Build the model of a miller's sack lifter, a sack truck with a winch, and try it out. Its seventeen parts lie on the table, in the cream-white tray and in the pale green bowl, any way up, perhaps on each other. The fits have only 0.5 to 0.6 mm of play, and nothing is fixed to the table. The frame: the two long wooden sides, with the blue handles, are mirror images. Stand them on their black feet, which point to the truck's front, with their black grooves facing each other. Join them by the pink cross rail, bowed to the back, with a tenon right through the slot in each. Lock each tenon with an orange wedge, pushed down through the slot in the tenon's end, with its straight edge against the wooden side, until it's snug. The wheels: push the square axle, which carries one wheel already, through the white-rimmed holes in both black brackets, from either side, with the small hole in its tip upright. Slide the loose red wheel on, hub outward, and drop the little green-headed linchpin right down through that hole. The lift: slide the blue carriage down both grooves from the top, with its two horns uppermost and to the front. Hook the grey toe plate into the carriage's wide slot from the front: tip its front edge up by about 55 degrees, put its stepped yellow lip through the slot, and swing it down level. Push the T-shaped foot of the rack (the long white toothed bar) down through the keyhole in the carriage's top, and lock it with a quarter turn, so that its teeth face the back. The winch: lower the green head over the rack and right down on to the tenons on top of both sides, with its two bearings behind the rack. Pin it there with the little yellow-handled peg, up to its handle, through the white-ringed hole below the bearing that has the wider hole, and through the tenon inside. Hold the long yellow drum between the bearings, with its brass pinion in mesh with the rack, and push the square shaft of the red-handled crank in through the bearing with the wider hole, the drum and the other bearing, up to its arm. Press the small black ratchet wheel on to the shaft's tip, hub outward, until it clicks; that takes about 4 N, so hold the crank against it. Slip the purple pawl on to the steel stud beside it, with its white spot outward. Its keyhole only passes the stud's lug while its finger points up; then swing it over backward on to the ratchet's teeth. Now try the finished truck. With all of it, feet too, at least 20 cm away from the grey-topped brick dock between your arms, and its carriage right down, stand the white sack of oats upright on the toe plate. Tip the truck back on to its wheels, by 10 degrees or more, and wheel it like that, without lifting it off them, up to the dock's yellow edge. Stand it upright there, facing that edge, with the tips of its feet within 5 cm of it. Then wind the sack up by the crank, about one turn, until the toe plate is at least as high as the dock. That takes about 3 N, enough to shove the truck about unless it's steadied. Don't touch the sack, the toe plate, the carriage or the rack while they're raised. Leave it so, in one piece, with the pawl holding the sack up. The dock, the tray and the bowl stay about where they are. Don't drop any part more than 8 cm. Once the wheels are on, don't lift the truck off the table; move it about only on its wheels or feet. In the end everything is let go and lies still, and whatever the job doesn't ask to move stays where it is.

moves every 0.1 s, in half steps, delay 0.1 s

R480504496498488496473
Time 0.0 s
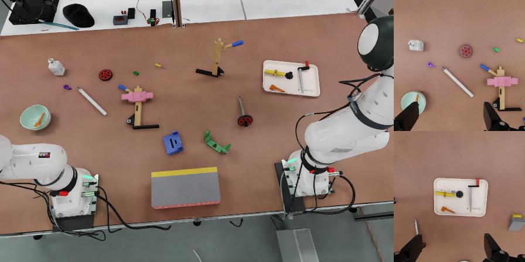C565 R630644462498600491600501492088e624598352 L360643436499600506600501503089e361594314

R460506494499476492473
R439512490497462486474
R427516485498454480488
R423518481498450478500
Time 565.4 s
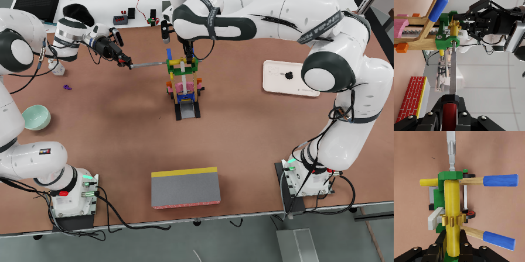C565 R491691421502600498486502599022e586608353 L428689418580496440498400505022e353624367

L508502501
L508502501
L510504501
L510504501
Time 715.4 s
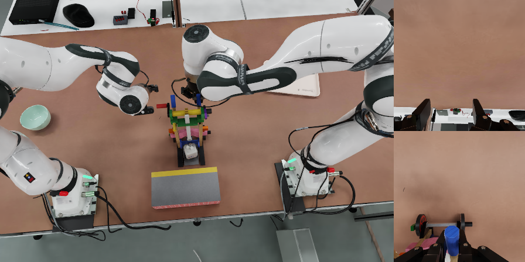C565 R501701377502600504600497509019e606596331 L436727413492571570401500488062e376597321

R496502496 L458490524507468493474
R499506494 L439488533511454489477
R501508490 L433486534511450485494
R501508490 L427486532514444483500
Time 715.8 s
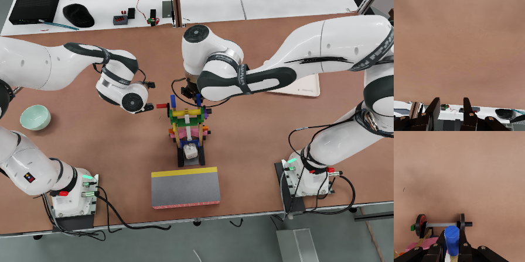C565 R501701377502600504600497509019e606596331 L430726417483569571404503474036e376597321

R501508490 L421484527516442483500
R501508492 L420484523516440483500
R501508492 L418484519516440483500
R503508494 L418484515518438482500
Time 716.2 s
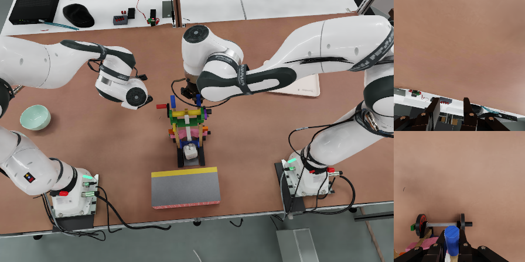C565 R501701377502600504600498509019e606596331 L419723421467565568415512448036e376597321

R502508496 L417484513518438482500
R502508498 L417484507520438484500
R502508498 L417484503520438484500
R502508498 L420484497520438484500
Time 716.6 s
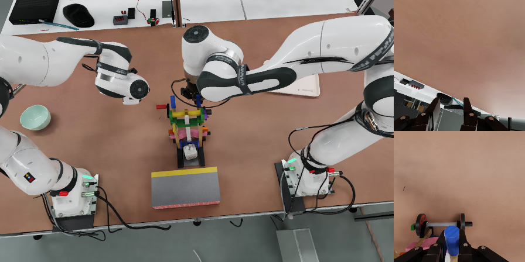C565 R501701376502600503600498509019e606596331 L406721422452563561436523427036e375597321

R502508498 L420484493520440484500
R502508498 L423484489522440484500
R502508498 L425482485522438484500
R502508498 L428480477521438486500
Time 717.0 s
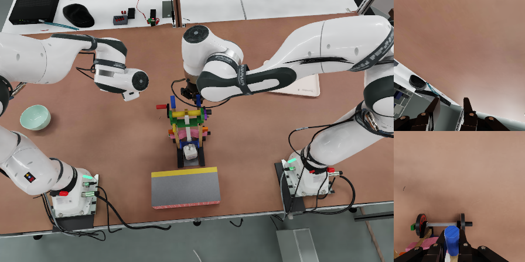C565 R501701376502600503600498509019e606596331 L395719421439562550462534414036e375597322

R502508498 L432480474521438486500
R502508498 L436480470523438488500
R502508498 L439480466523438488500
R502508498 L443480461523438488500
